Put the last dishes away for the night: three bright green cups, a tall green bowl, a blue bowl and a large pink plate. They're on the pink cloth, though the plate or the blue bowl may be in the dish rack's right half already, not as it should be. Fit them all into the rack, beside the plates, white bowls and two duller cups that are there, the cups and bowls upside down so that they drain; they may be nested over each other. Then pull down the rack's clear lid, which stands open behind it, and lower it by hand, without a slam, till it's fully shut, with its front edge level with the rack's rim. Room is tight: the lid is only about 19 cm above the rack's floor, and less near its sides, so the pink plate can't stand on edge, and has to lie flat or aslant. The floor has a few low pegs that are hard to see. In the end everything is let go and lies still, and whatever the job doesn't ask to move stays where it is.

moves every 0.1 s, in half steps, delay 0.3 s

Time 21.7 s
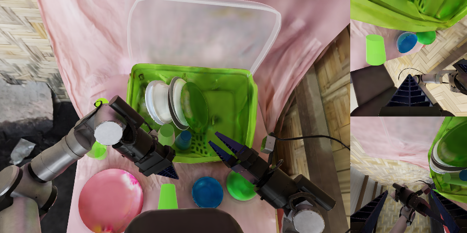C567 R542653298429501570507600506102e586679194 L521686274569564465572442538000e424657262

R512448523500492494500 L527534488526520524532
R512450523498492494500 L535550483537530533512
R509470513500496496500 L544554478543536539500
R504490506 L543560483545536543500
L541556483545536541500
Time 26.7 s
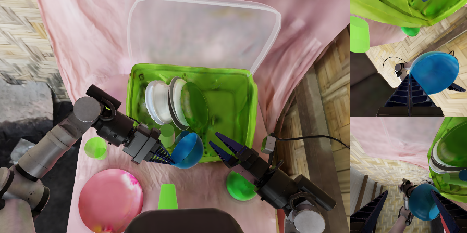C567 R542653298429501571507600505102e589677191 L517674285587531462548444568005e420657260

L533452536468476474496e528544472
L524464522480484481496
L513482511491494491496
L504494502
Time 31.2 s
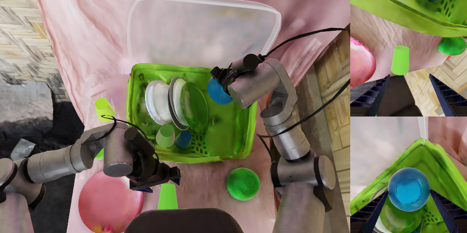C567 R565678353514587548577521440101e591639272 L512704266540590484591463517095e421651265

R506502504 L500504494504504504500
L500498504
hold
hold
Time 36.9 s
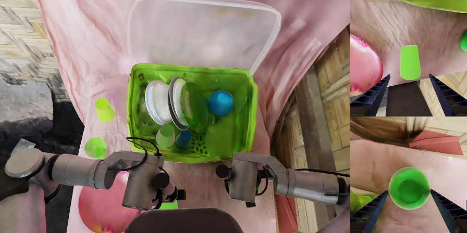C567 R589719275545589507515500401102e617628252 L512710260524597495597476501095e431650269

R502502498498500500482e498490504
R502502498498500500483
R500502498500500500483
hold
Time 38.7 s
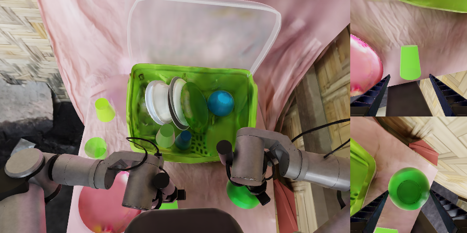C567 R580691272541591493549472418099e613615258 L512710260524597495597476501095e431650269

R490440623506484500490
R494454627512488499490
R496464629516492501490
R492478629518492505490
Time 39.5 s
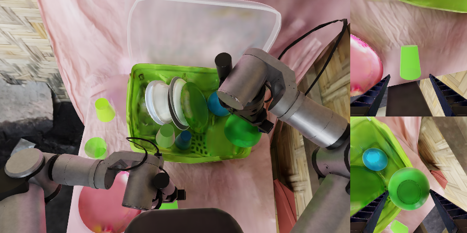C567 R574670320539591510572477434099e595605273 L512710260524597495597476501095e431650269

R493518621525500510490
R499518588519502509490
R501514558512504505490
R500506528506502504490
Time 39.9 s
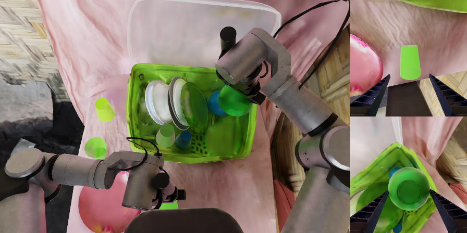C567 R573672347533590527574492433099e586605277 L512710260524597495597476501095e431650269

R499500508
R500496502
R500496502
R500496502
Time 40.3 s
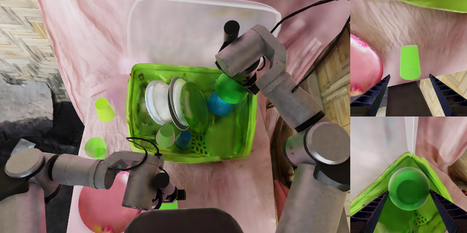C567 R572675357531589533574500432099e582608279 L512710260524597495597476501095e431650269

R498496502
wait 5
R498520500
R498538500498500498490
R500574496 L506518498502498500500
R504596496 L510534495504496500500
R508608493 L515556487502496500500
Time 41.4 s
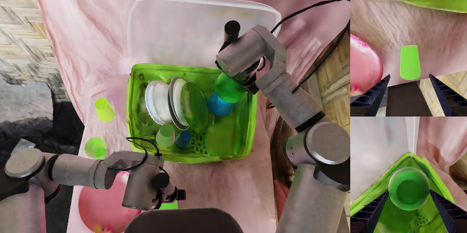C567 R572676358530589534573501432098e582610280 L512710260524597495597476501095e431651269

R504602494 L519570488504494500500
R506580496 L515564489
R508562495 L509552489
R506536498 L506534496
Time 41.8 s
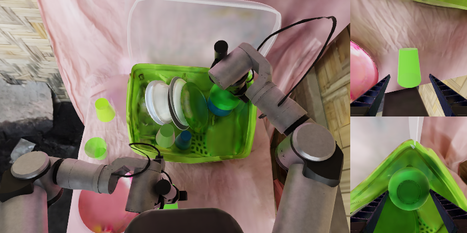C567 R571694358530589533574500432098e581617280 L514718260525597500597475503095e432654268

R506524496 L504522496
R506510498500500500514e502514498 L504510498498500502460
R506506498498500498505 L502506498498500502460
R502504496 L500502498500500500468
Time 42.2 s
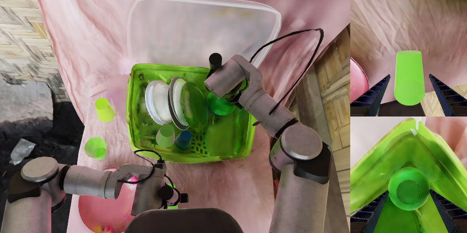C567 R571704357530589533574500432098e579623281 L516727259524597501597476504095e434659265

R502502498 L500502498500502500484
L500502498500502500484
L498502498500500500484
hold
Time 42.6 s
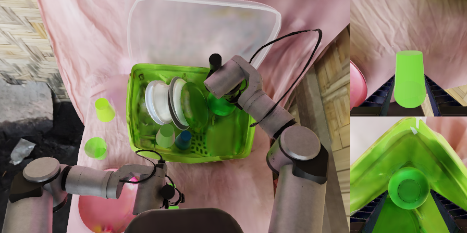C567 R572705357531589532574499432102e579625281 L517727259524597500597476504066e435659265

hold
hold
hold
R498492498 L500488498
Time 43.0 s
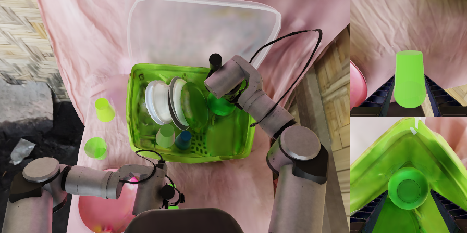C567 R572705357531589532574499432102e579624281 L517728259524597500597476504066e434659265

R496482496 L500476498
R487454487500498504500 L505442510503506492490
R480434477 L510418519507512483490
R463422459495492510486 L517398541513526467490
R447422440487486517486 L522390554518536454490
R444418430486482521492 L520394577522536448490e414476473
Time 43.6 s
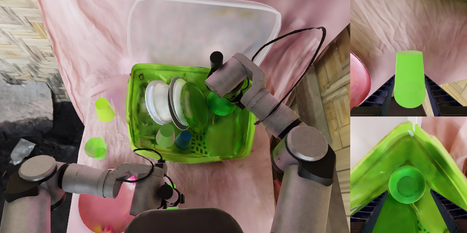C567 R571699355530590532574499432102e582621280 L516721258527596500596473501066e432656266

R440420426484482525500 L521402585522538446490e427488466
R440418424484482525500 L518418599520536448490
R440416426484482525500 L516434601520532454490
R463450459491488515500e513488491 L508462572512516471490
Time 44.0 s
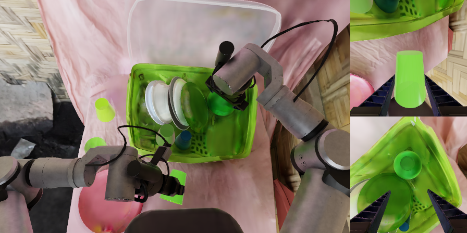C567 R561683342516596525579503439089e590612277 L521700269556583499579446471066e419650264

R463452459493488517500 L512464571512516471490
R473472464493492513500 L514472545510516477490
R464454455491488515500 L514466573512516471490
R451446434486484521500 L528450578521530458490
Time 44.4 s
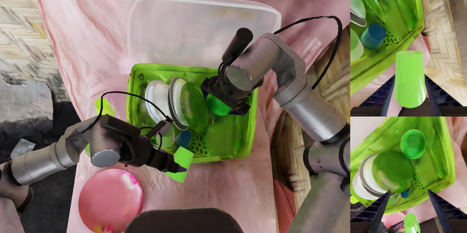C567 R551670329499599516584510447089e594607273 L523688285577564493552432448066e414650261

R440436426486482527500 L536440601522530452490
R457458443490488521500 L532452574515520463490
R471474460493492515500e511482487 L526462552510512475490e568500525
R488490479496496506500e507484491 L514480523505506488490
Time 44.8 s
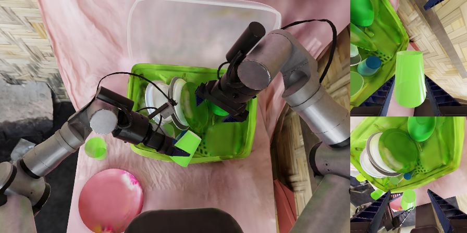C567 R542660318484598506587517454089e596605272 L528681298588544484522430432066e422654264

R500498496 L507486511
L500496502
L500496500
L500494500
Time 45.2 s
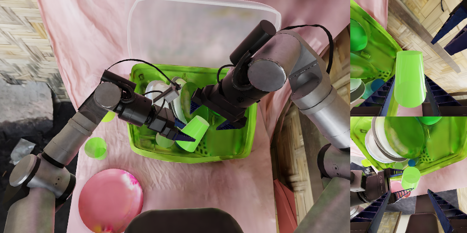C567 R537655311475597501588523458089e599603270 L532675306592532478506433426066e435655268

L502494502
L502496500
hold
hold
hold
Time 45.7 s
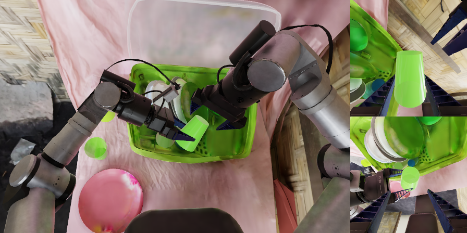C567 R537655311475597501588523458089e599603270 L532675306592531479506433426066e435655268

hold
R498524498500502502500
R496548498498506506500
R494568494496506504500
R490572497498504502500
R490552495
R492532495
R494514498500500500460
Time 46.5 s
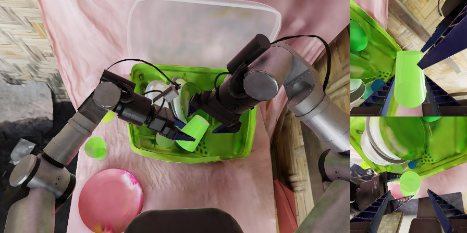C567 R536665311472596502586526455089e601606269 L532675306592531478506433426066e435655268

R498508498498500500460
R500502498498500500467
R498502498500500502484
R498502498500500502484
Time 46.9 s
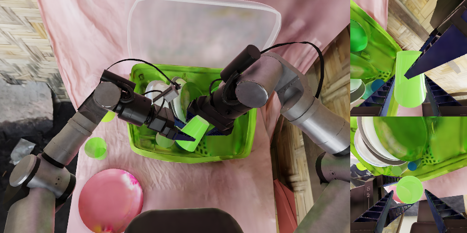C567 R534670311472596502586526455067e601609269 L532675306592531478506433426066e435655268

R498500498498500500484
hold
hold
hold
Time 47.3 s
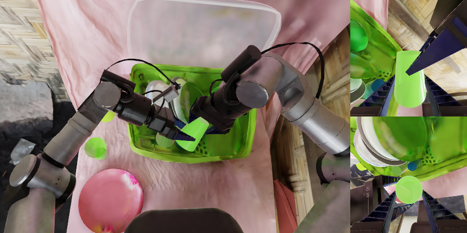C567 R534671311472596502585526455059e602609269 L532675306592532479506433426066e435655268

hold
L500498502500500500524
L498498502500500500524
R508504499 L486498503500500500518
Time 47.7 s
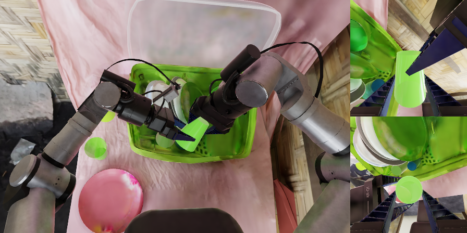C567 R534670311472596501586526455059e601609269 L532675306592532478506433426066e435655268

R514504499 L472498506
R534510503506504494490 L444498508502498504514
R547512510511506487490 L422498508504496506514
R572516528524514470490 L399514496513490513508
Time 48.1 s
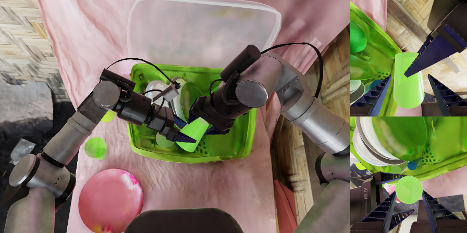C567 R535671310472596501585526455059e602609269 L531673306593530478505433426088e433654268

R586518543535522457490 L384530483520484519500
R592514553542524449490 L375546472524482522500
R597516555544524444490 L373552470526482522500e398512400
R594514553542524445490 L371558472528482524500e411510393
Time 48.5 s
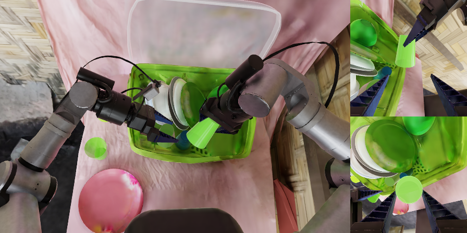C567 R546674315487598515584519450059e605607266 L514674307592537485513438423102e421654262

R590514549540522445490 L372556476526480524500
R567510537529516460490 L370558478526480524500
R544508523518510475490 L370558478526482522500
R523502512509506487490 L368558478524482522500
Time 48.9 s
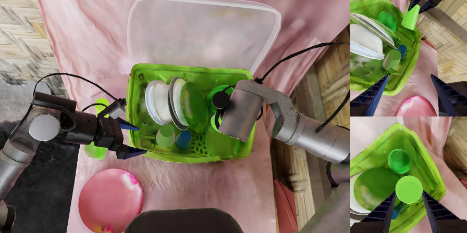C567 R566677327530585543578505437059e602606267 L489684302585552506532457416102e400655243

R510502501502502494490 L366558480524482524500
R506498500 L370554482522482522500e488494393
R504498502 L374550482520484521500e502506402
Re496482498 L407536485513488515500
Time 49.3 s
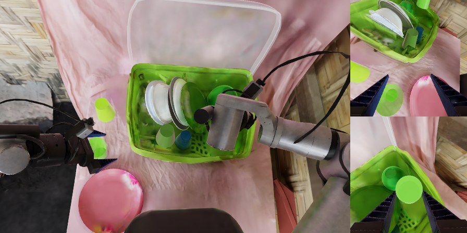C567 R573678331546573550574500433059e599608271 L463695299574561528548481415102e389651220

Re496478498 L433526489509490509500
R502496502 L465514495504494506500
L486508497
L496502498
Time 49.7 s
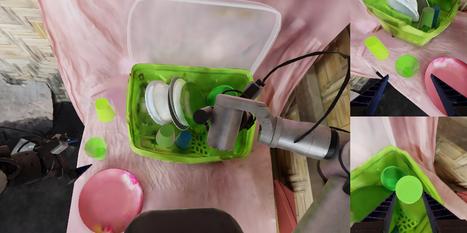C567 R574678331546573550574499433059e598607271 L442702296563564543557498418102e388650204

L496502498
L496502498
L496504498
L496504498
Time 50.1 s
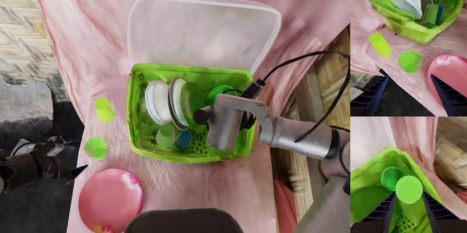C567 R574678331547573550574499433059e598606271 L439703296562564545559500420102e388650201

L498502498
hold
hold
hold
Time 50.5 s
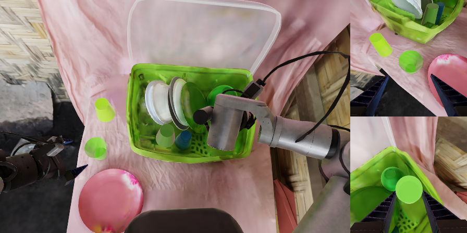C567 R574678331547573550574499432059e598606271 L439704296561565545559500419102e388650201

R500518500
R500536500
R502570498 L510512505
R502590498 L521524510
R504598494 L538536519
R502594496 L544544525
R502574498 L542540525e522542530
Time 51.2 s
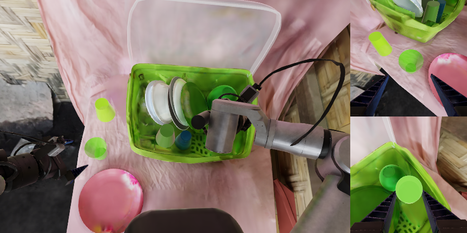C567 R574687332546573551574500433059e597610272 L440705296561565545559501419102e388651202

R502556496 L536530521e522538526
R502532498 L523518514
R502520498 L515510507
R502508500500500500515 L508504505500502498460
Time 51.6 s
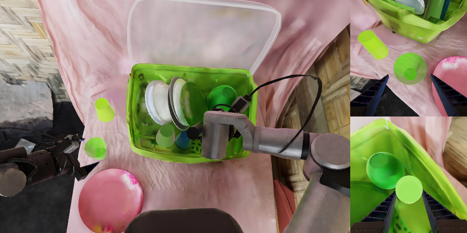C567 R574703331546573551574500433059e595619274 L447713301561565545559501420102e391657207

R500504500500500500515 L506500504500502498460
R500502500500500500512 L504500502500500498468
L504500500500500498485
L504500500500500500485
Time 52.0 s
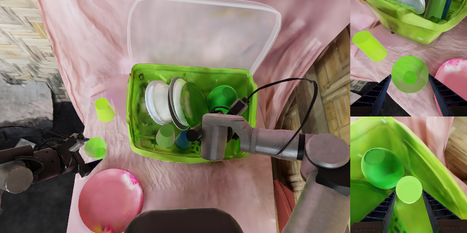C567 R574706331546573550574500432066e594621275 L449715302561565545559500419081e393660209

L502500500500500500485
hold
hold
hold
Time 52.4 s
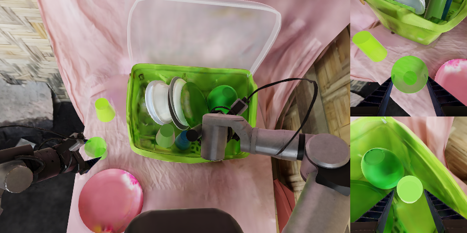C567 R574706331546573550574500432073e594621275 L449715302562565545559500419072e393660209

hold
R496490496 L500490500
R493480492 L500478500
R481448483500504504500 L508452501492500495490
R468424474501510508500 L516434503481500487490
R447402468500522520516 L533422509464500477490
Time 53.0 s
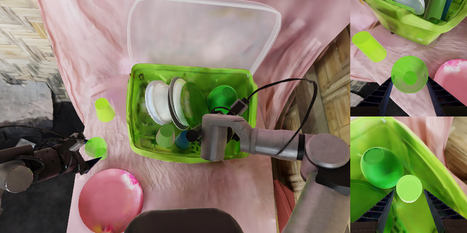C567 R574706330546573550574499432073e594620275 L450714302562565544559499419072e393659210

R437392461498532530516 L543422509447500470490
R427384462499538538509 L549422510441500467490
R422384458499542542500 L551422512437498463490
R422384458501540544500 L553424512437498461490
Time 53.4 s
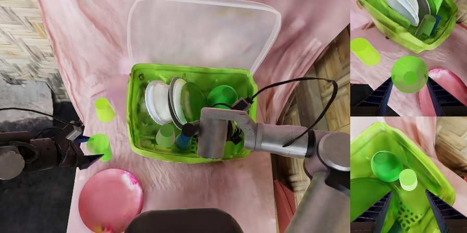C567 R566691323545579542564505423083e594613274 L455702302571564530557474422072e391655219

R422386456501538544500e504432478 L553424512437498461490
R422386454504536546500e506430473 L555424512435498461490
R420386458508536546500 L555424512435498461490
R418390458510534545500 L555424512435498461490
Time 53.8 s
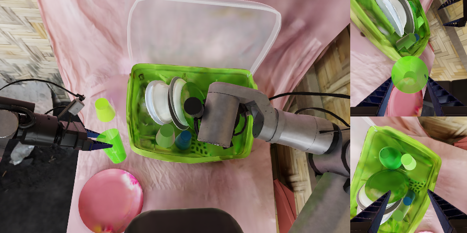C567 R551669313530591529535518408088e594602272 L466685303587549504543428446072e397653239

R414390459512532545500 L553424512435498461490
R410392459514534545500 L555424510435500461490
R409394461516534545500 L555424510435500461490
R407400467520534545500 L555424508435498461490
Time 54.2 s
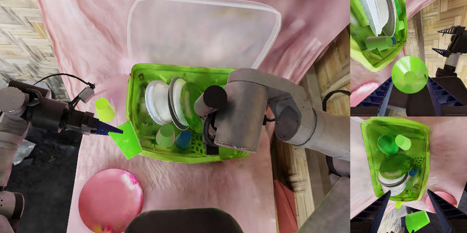C567 R534648304506596528500528404088e595591267 L478669305597520488518402489072e407655252

R407404471521536542500 L553426508435498461490
R444444482514518523500 L530458502464500477490
R483482491506502504500e488496505 L508488499492500495490
Re496506506
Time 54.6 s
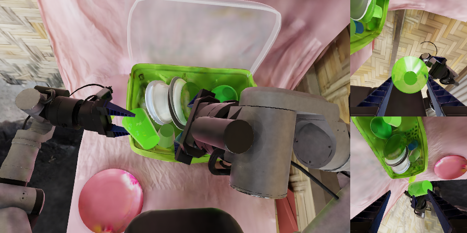C567 R516627297484590540463532413088e593584264 L490653307598484488490408537072e415660255

hold
hold
hold
hold
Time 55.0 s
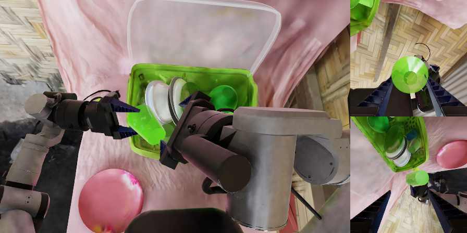C567 R511623295481587545457534416088e590581264 L492650307597477489485413546072e417663253

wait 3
L510494501491498493490
L522490502483496485490
L542482501468494474490
L552472502457492465490
L546478496464496471490
L534486495474498480490
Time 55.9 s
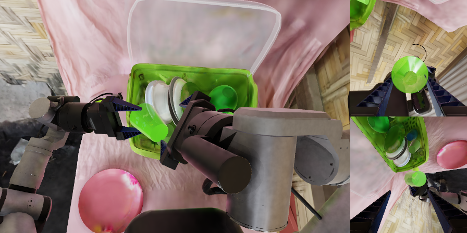C567 R511622295481587545457534416088e590581264 L495648308595470495477419554072e419666251

L516492499487498489490
L508498495
hold
hold
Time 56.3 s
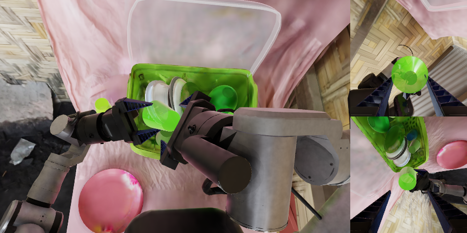C567 R511622295481587545457534416088e590581264 L503644308588454507462438569072e424675244

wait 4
R497518514498498500500
R494536529496498498500
R491554535
R487560533
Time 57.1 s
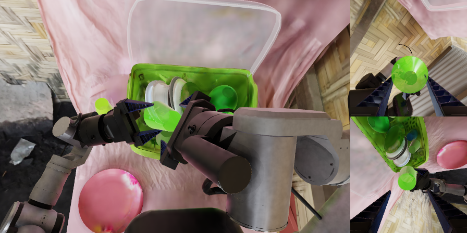C567 R511623296481587545458534416088e590582265 L503644308588453508461439570072e424675243

R492546521e494534523
R495530510e495526518
R496512504498500500460
R498504500498500500460
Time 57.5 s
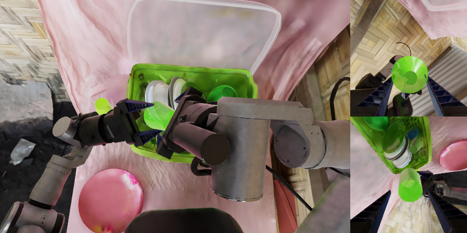C567 R509632302482588544458533415088e589586268 L503644308588453508461440570072e424675243

R498502500500500500468
R498502502500500500484
R500500502500500500484
R500500500500500500484
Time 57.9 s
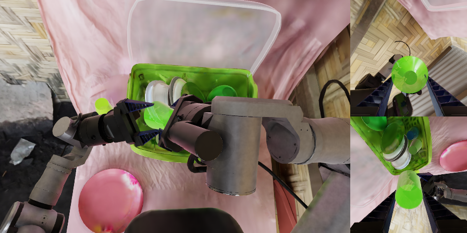C567 R509635303482589543458532415059e589589270 L503644308588453508461440570072e424675243

R500500500 L500500500502500500524
L498500500502500500524
R504498502 L488506501500500502518
R510494501 L478512500
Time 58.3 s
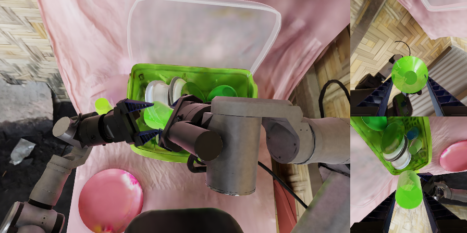C567 R509635303482589543458532415059e589589270 L503644308588453508461439569075e424675243

R530500504500492496490 L458524503500498506500
R546506504498482494490 L444536506501498512500
R571534504495464484490 L441546519505496534493
R587556507494446474490 L446554528508496554493
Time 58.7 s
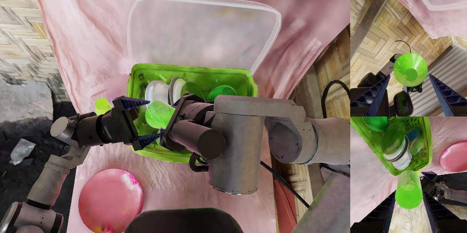C567 R511635303482589543460533415059e591589269 L501646307588454507463438569095e422674243

R599576508493438468490 L449550536509496567500
R603580510492434469490 L453552540510494573500
R605582508492434469490 L455548540512494575500
R607584510491436467490 L455548538512496575500
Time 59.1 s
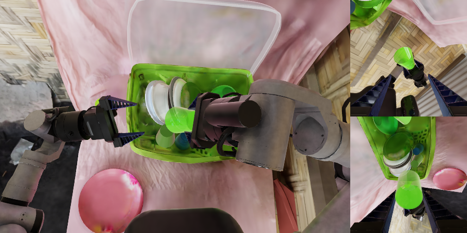C567 R526643305483592535495534406059e602595264 L490656311598481507481428567089e412666245

R607584510491434465490 L455546540512498575500e474418532
R607584510491434465490 L453546540512496577500e489424533
R603580508491438467490 L455542538512496575500
R601578506492440469490 L455544538514498575500
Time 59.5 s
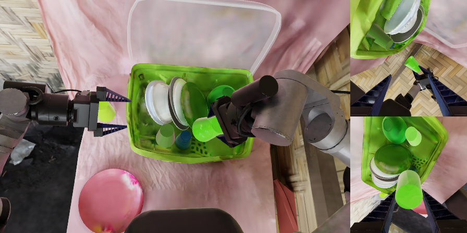C567 R547659307492597524550525417059e610602260 L480667319593534512520424561089e401648250

R575558504492456477490 L453550538512498575500
R550540500495472484490 L453554538512496575500
R522518500497486492490 L453560538512496575500
R508508497 L457564536510498575500
